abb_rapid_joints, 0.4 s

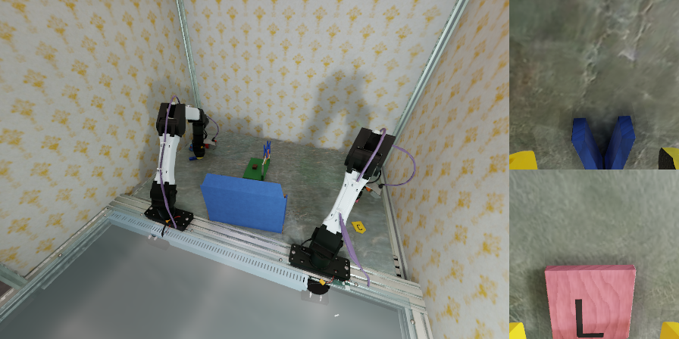R joints -19 121 87 -57 0 88, 369 -425 23, -3 2 -100, -96 27 3, 65. L joints 14 133 105 -66 -7 65, 415 408 25, -9 11 -99, -81 -59 1, 56. Camera -395 -209 710, 73 25 -64, 32 -95 0
T_ROB_R: MoveAbsJ [-19.0,121.3,86.8,-56.9,-0.3,87.7], vmax, fine, tool0;
T_ROB_R: g_MoveTo 64.8;
T_ROB_L: MoveAbsJ [14.4,133.0,105.2,-66.3,-7.0,64.9], vmax, fine, tool0;
T_ROB_L: g_MoveTo 56.2;

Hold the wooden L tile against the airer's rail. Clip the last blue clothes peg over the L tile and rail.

T_ROB_R: MoveAbsJ [-18.7,121.7,84.5,-53.6,-0.1,87.9], vmax, fine, tool0;
T_ROB_R: g_MoveTo 65.1;
T_ROB_L: MoveAbsJ [13.9,133.4,103.2,-63.7,-6.5,63.8], vmax, fine, tool0;
T_ROB_L: g_MoveTo 57.0;
